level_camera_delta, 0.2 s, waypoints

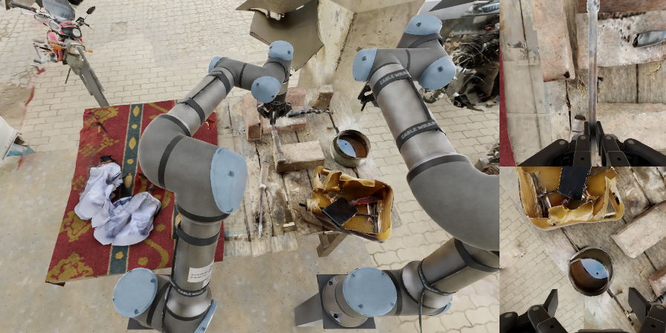R 440 679 657, 0 100 -1, -90 0 44, 87. L 98 796 729, 0 100 0, 100 0 6, 11. Camera 990, 1 84 54, 100 -1 0

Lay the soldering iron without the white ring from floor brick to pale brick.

R500500500500500500501 L532495488500488500489
